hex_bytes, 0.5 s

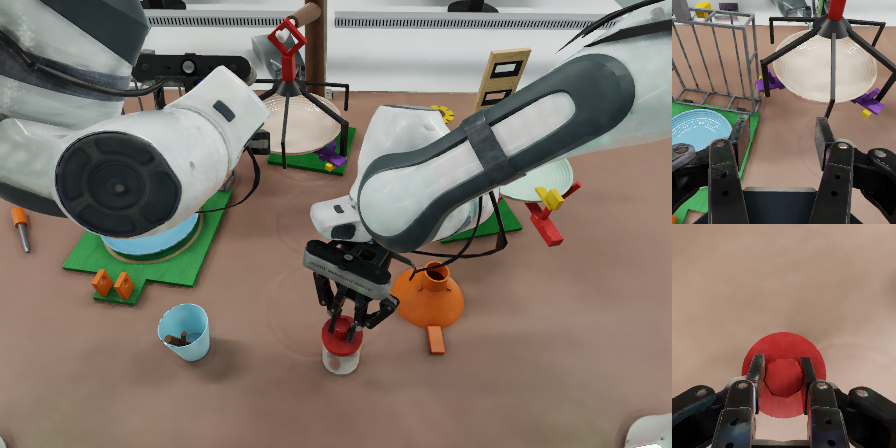R 29 621 315, -19 91 -38, -88 1 47, 26. L -141 387 484, -3 55 83, 100 0 4, 50. Camera 728, 2 76 65, 100 -3 0

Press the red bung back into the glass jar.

8118167B77FB80781A70B8008008008008008006AA
